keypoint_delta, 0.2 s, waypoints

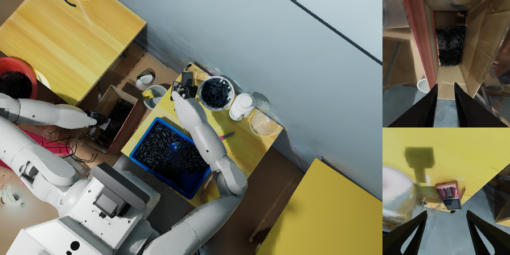R -9 1375 398, 13 92 36, -96 3 27, 71. L -456 1578 273, 7 99 12, -88 0 48, 30. Camera 1962, 1 99 15, 100 -1 0

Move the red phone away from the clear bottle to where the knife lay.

R496519523508497500498503496 L500500500496500502504500498
